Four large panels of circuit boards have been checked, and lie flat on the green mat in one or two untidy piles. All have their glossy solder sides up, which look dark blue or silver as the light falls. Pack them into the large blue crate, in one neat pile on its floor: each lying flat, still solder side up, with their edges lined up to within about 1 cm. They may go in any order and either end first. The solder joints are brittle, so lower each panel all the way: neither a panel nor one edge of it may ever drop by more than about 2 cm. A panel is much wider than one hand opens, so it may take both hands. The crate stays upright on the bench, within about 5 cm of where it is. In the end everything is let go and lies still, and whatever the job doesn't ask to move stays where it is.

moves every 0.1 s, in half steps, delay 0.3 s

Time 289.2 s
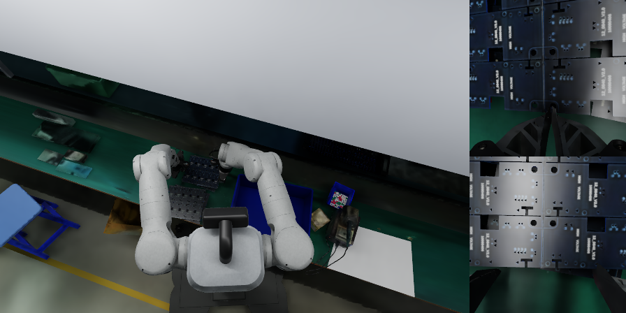C561 R485829395483598504519499598083e528707347 L436830404524595522481526406005e432704344

R477488503501500507500 L517496503
R475488503501500507500 L521496502500502494500
R472486503500500508500 L523494500500502494500
R472484503500500508500 L525494500499502493500
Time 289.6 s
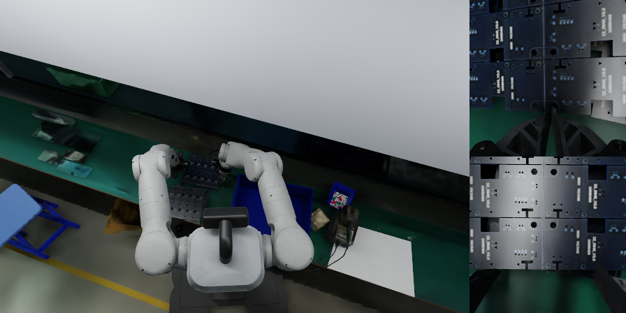C561 R485829395482598504519499598083e528707347 L437830404524595522481527405005e431704344

R470484504501500510500 L528494500499504493500
R467484504501500510500 L528494500500504492500
R467486504503500508500 L528498497501502493500
R467474504501500507500 L528486497
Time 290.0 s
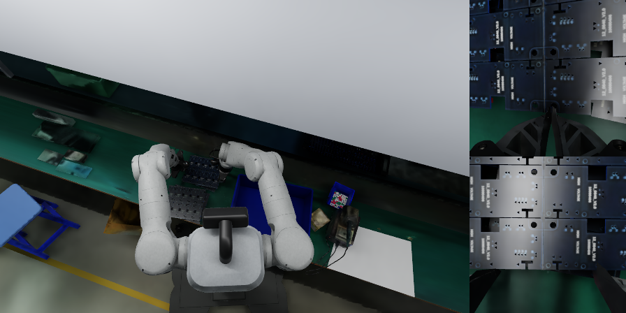C561 R485828395482598504519500598083e528706347 L437830404525594521481526405005e431704344

R467462501500498508500 L528474497
R465466504501498510500 L527478499
R466480503501500510500 L525492497
R465488501501500510500 L524498496499504496500
